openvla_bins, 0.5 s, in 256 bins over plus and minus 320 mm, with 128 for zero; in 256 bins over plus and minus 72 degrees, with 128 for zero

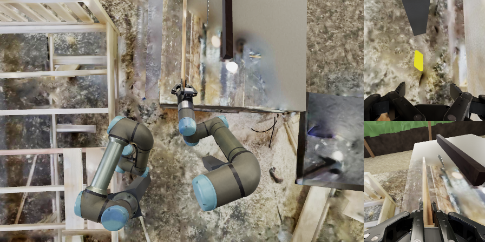R 9 -201 1242, -4 -77 64, 98 9 18, 18. L -376 226 1879, -4 12 99, -100 -1 -4, 88. Camera 1390, 2 -7 -100

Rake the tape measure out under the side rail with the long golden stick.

126 135 163 129 137 126 0 134 135 187 125 128 130 255
